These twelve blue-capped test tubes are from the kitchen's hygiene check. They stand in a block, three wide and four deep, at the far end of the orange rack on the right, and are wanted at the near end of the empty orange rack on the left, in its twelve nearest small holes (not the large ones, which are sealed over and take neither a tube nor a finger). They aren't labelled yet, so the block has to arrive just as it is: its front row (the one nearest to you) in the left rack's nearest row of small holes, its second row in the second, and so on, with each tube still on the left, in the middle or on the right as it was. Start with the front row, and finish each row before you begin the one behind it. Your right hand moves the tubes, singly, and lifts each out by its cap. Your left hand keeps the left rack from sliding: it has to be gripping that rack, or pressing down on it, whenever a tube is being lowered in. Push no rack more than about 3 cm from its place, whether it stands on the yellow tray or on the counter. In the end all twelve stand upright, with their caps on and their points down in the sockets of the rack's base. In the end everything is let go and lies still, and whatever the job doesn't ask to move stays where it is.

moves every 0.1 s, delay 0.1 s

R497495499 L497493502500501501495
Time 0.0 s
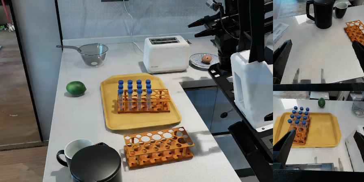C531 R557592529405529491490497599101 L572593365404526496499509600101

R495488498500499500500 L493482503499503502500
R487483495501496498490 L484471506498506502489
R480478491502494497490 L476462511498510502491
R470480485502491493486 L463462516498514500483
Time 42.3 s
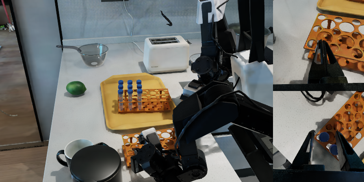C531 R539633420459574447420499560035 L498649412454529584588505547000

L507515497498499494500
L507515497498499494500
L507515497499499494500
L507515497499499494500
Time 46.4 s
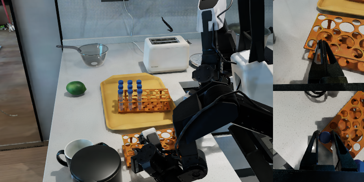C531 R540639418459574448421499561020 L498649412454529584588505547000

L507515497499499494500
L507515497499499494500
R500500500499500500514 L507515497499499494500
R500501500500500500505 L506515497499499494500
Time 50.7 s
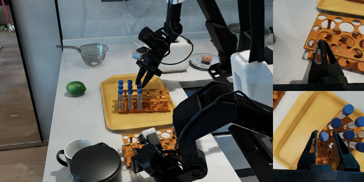C531 R502632482452575455433500574025 L498649412454529584588505547000

L507515497499499494500
R500505499499499500500 L507515497499498494500
R499511498 L507515497499498494500
R500515500 L507515497498499494500
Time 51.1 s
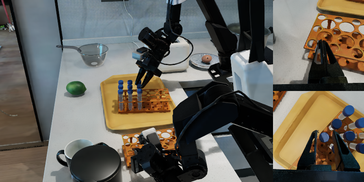C531 R501633482451574454432501573025 L498649412454529584588505547000

R500515500 L507515497498499494500
R500511500 L507515497498499493500
R500508500 L507515497499499494500
R501504500500500500486 L507515497499498494500
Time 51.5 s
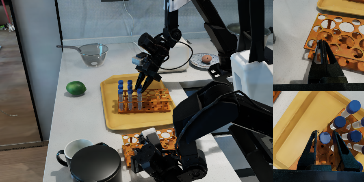C531 R501638482452575454432501573025 L498649412454529584588505547000

R500502500500500500486 L507515497499498494500
R500500500500500500491 L507515497498499494500
R500500500500500500491 L507515497498499494500
R500500500500500500491 L507515497499499493500
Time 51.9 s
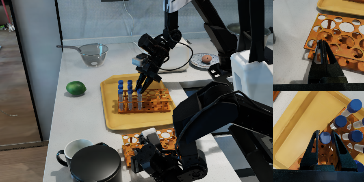C531 R501638482452575454432501573020 L498649412454529584588505547000

R499493499 L507515497499498494500
R497485498500500502490 L507515497498498494500
R498478498 L507515497498499494500
R497473499 L507515498498499494500
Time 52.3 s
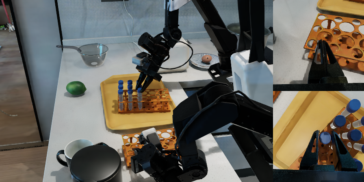C531 R501635482452575455432501573020 L498649412454529584588505547000

R496470499499500503490 L507515498499499494500
R496468499 L507515497499499494500
R501465492 L507515497499499494500
R505462485500499501490 L507515498499499494500
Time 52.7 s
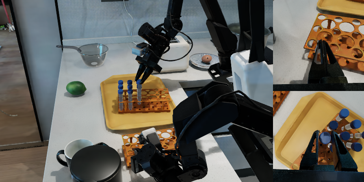C531 R501626483451574455432500573020 L498649412454529584588505547000

R514465469499497500490 L507515497499499494500
R519469458499497500490 L507515497499499494500
R523477449499495500490 L506515497499499494500
R523482446499495501490 L507515497499499494500
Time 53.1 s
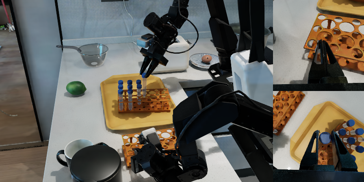C531 R507615472452575454430500572020 L498649412454529584588505547000

R523487445499495501490 L507515497498498494500
R524492445499495500490 L507515497498498494500
R525497446499495500490 L507515497498499494500
R525499445499495500490 L507515497499499494500
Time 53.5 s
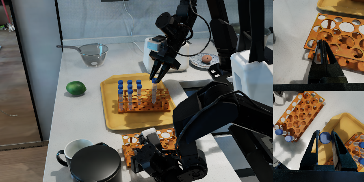C531 R516611450454574451426499568020 L498649412454529584588505547000

R525501446500495500490 L507515497499498494500
R524502446500496500490 L507515497499498494500
R524504447499496500490 L507515497498499494500
R524507447499496500490 L507515497498499494500
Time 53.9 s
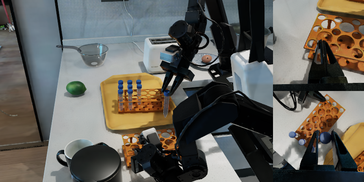C531 R525612430457574449423499564020 L498649412454529584588505547000

R520511457499497500490 L507515497499499493500
R516514465499497500490 L507515497499499493500
R508516482 L507515497499499493500
R503517492 L507515498498498494500
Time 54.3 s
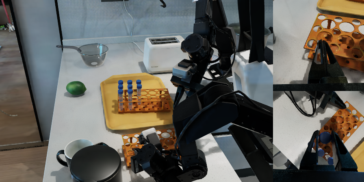C531 R531617418459574447420500560020 L498649412454529584588505547000

R501514498 L507515497498498494500
R500511500 L507515497498499494500
R500506500 L507515497499499494500
R500505500 L507515497499498494500
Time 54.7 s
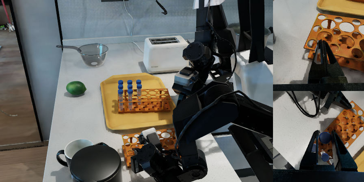C531 R532622416459574446420500560020 L498649412454529584588505547000

R500502500 L507515497499499494500
L507515497498499494500
L506514497498499493500
L507515497499499493500
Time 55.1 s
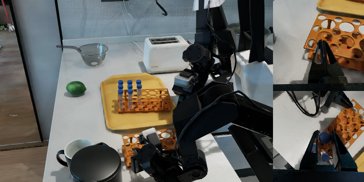C531 R532623416459574446420500560020 L498649412454529584588505547000

L507515497499498494500
L507514497499498494500
L507515497498499494500
L507515497498499494500
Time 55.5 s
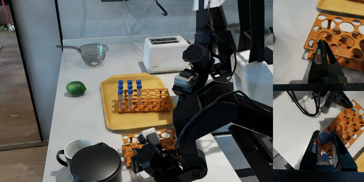C531 R532623416459574446420500560020 L498649412454529584588505547000

L507515497499498494500
L507515498499498494500
L507515498498499494500
L507515497498499494500
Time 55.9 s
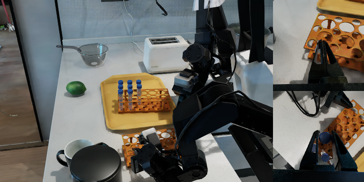C531 R532623416459574446420500560020 L498649412454529584588505547000

L507515497498499494500
R499504501501500500490 L507515497499499494500
R497508502 L507515498499499494500
R498512502 L507515497499499494500
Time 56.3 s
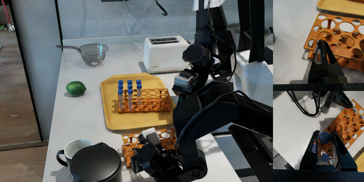C531 R531623416459574446420500561020 L498649412454529584588505547000

R499515502 L507515497499499494500
R500517501 L507515497499499494500
R500518501 L507515497499499494500
R500520501 L507515497499499494500
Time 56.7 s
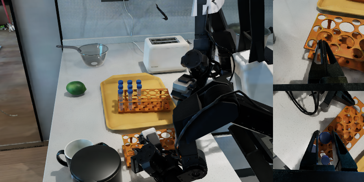C531 R531628416459574446421500561020 L498649412454529584588505547000

R500522501 L507515497499499494500
R500521501 L507515497499499494500
R500520501 L507515497499499494500
R500515501 L507516497499499494500
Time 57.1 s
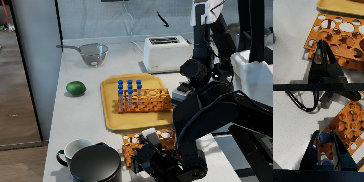C531 R531636416459574446421500561020 L498649412454529584588505547000

R499512501 L507516497499499494500
R499507501 L507516497499498494500
R499503500 L507515497498498494500
L507515497498499494500
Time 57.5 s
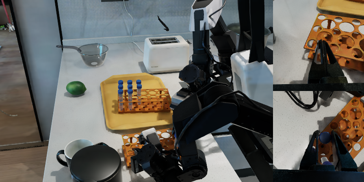C531 R531639416459574447421500561020 L498649412454529584588505547000

L507515497498499494500
L507515497498499494500
L507515497499498494500
L507515497499498493500
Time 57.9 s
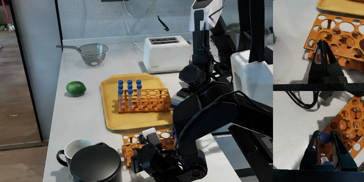C531 R531639416459574447421500561020 L498649412454529584588505547000

L507515497498499494500
L507515498498499494500
L507515498499499493500
L507515497499498494500
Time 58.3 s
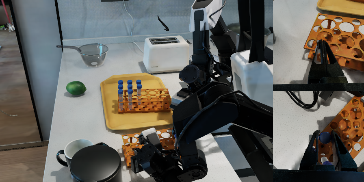C531 R531639416459574447420500561020 L498649412454529584588505547000

L506515497498498494500
R500500501500501500514 L507515498498499494500
R500500501500501500505 L507515497498499494500
L507515497499499494500
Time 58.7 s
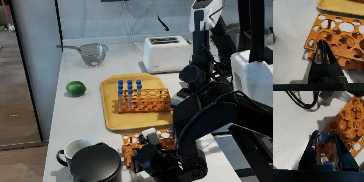C531 R531639416459574447420500561028 L498649412454529584588505547000

L507515498499499494500
L507515497499499493500
L507515497499499494500
L507515497499499494500
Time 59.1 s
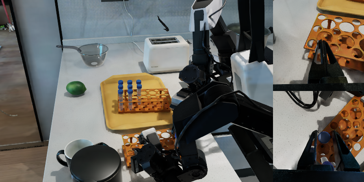C531 R531639416459574447421500561025 L498649412454529584588505547000

R500492499 L507515497498498494500
R500485497 L507515497498498494500
R500479498 L507515498499499494500
R498473497 L507515497499499494500
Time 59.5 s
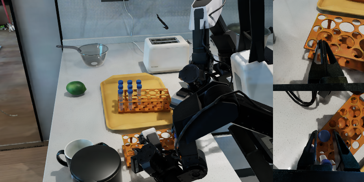C531 R530638417459575449421499561025 L498649412454529584588505547000

R497469507 L507514497499499494500
R494468517 L507514497499499494500
R486472535499502500500 L507514497499499494500
R482481548500503500500 L507514498499499494500
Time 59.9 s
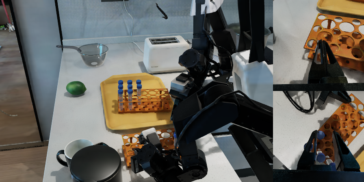C531 R529626420459574447421500561025 L498649412454529584588505547000

R477490559501505500500 L507514497499499494500
R477493561500505500500 L507514497498499494500
R476496563500504500500 L507514498499499494500
R475498564500505500500 L507514497499499494500
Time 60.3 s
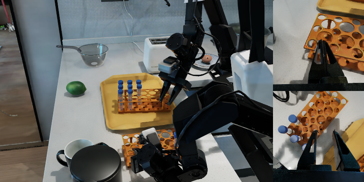C531 R520623444457575450424500565025 L498649412454529584588505547000

R475498564500505500500 L507514497499499494500
R476499564500505500500 L507514498499499494500
R475500564500506500500 L506515497499499494500
R475501564500506500500 L507515497499499494500
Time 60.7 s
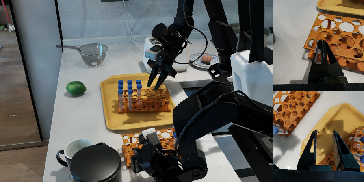C531 R511623468455575452427500569025 L498649412454529584588505547000

R477505559501505500500 L507515497499499494500
R480509554501505500500 L506515498498498494500
R485513541500504500500 L507515498498498494500
R489516531500503500500 L507515498499499494500
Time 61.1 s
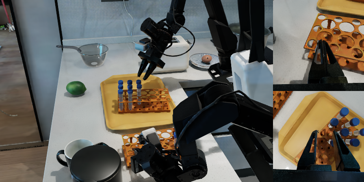C531 R503624486452574454430500572025 L498649412454529584588505547000

R496518516 L507514497499499494500
R499517507 L507514497498499494500
R501512501 L507514497499499494500
R501508500 L507514498499499494500
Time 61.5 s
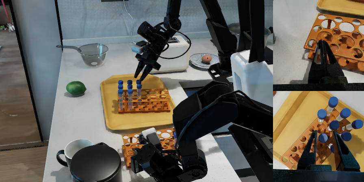C531 R501631492451575455432500573025 L498649411454529584588505547000

R501503500 L507514498499499494500
L507514498499499494500
L506515497499499494500
L507515498499499494500
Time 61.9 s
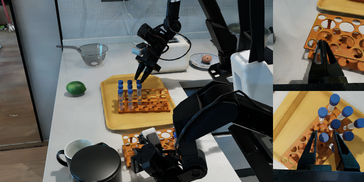C531 R501631492451575455432500573025 L498649411454529584588505547000

L507515498499499494500
L506515497498499494500
L507515497498499494500
L507514498499498494500
L507514498499498494500
L507514497498499495500
L507515497498499495500
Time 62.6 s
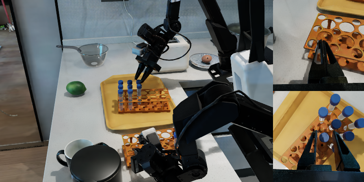C531 R501631492451575455432500573025 L498649411454529584588505547000

L507515498499499494500
R500507501 L506515498499499494500
R499513501500500499500 L507515498499499494500
R501518501 L507515497499499494500
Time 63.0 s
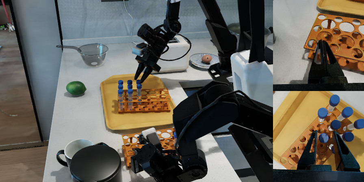C531 R501633492451574454432500573025 L498649411454529584588505547000

R501517501 L507515497499499494500
R501512500 L507515498499499494500
R501509500 L507515498499499494500
R500504500501500500486 L507515498499499494500
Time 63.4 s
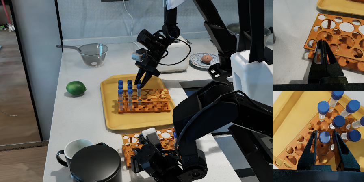C531 R501638492452575454432500573025 L498649411454529584588505547000

R500502500501500499486 L507515498499499494500
R500501500500500499491 L507515498498499494500
R500501500500500500491 L507515497498499494500
R500501500500500500491 L507514498499499494500
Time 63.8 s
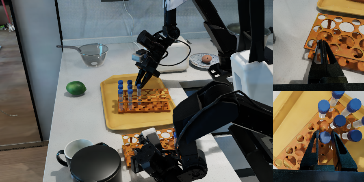C531 R501638492452575455432500573020 L498649411454529584588505547000

R499493499 L506514498499499494500
R497485498500500502490 L507514497499498494500
R497478498 L507514497499499494500
R496474499 L507514498498499494500
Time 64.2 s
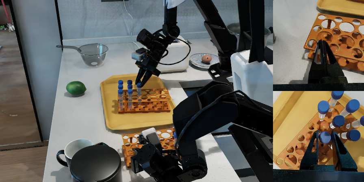C531 R501636492452575455432500573020 L498649411454529584588505547000

R497471499 L507514498499499494500
R497469499 L507514498499499494500
R501465492 L507515497499499494500
R504463485 L507515497499499495500
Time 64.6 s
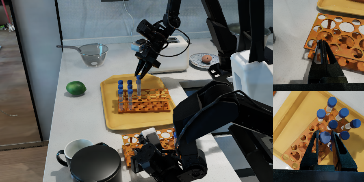C531 R501626492452575456432500573020 L498649411454530584588504547000

R513466468499497501490 L507515498499499494500
R518470457499496500490 L507515498499499494500
R522477449498495500490 L507515497498499494500
R521481447498495501490 L507515497498499494500
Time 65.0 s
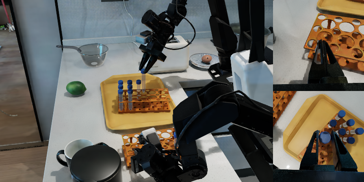C531 R507614479453576455430499572020 L498649411454529584588505547000

R521489446499495500490 L507515498499499494500
R521492445499495500490 L507515498499498494500
R522497445499495500490 L506515497499498494500
R523499445499495500490 L507515497498499494500
